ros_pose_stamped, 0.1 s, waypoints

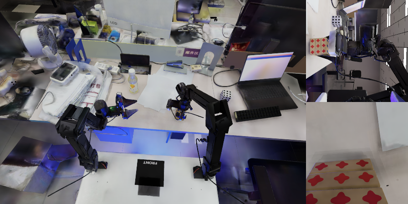R 340 -179 36, 0 0 -100, 97 -25 0, 57. L 300 101 164, 34 -94 0, 0 0 100, 87. Camera -182 0 941, 55 0 -83, 5 -100 3
right_pose: {position: {x: 0.3399, y: -0.1792, z: 0.0360}, orientation: {x: -0.789, y: -0.614, z: -0.001, w: 0.002}}
right_gripper: {position: 0.0574}
left_pose: {position: {x: 0.3002, y: 0.1009, z: 0.1643}, orientation: {x: 0.698, y: 0.121, z: 0.121, w: 0.695}}
left_gripper: {position: 0.0873}

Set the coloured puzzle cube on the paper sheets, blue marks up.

right_pose: {position: {x: 0.3386, y: -0.1825, z: 0.0345}, orientation: {x: -0.788, y: -0.616, z: 0.006, w: -0.001}}
right_gripper: {position: 0.0163}
left_pose: {position: {x: 0.2966, y: 0.0998, z: 0.1605}, orientation: {x: 0.701, y: 0.121, z: 0.107, w: 0.695}}
left_gripper: {position: 0.0878}
